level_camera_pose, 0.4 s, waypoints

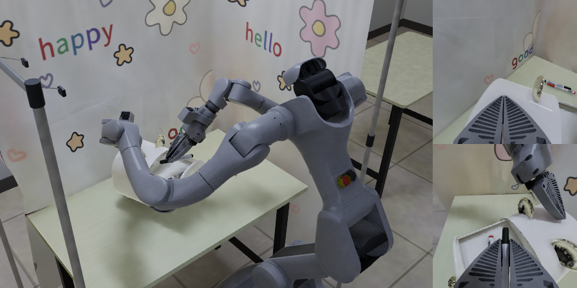R -174 1094 1504, -63 72 -30, -51 -9 85, 14. L -311 1081 1582, 9 66 75, 99 0 -12, 0. Camera 1332, 0 56 83, 100 0 0
R457773626437572470449491585014 L422770645509566575599500488000

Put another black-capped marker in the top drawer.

R454778623445575463441497581000
